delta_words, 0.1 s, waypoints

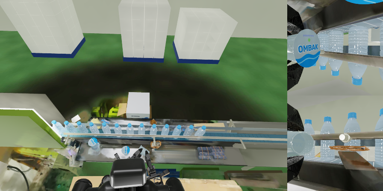R 37 1121 385, -30 1 95, 0 100 -1, 55. L 14 1121 401, 73 0 68, -1 -100 0, 61. Camera 1270, 1 74 68, 100 -2 0

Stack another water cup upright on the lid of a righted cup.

R right 1 up 1 near 9 tipaway 0 open 23 L right 0 tipleft 1 close 17
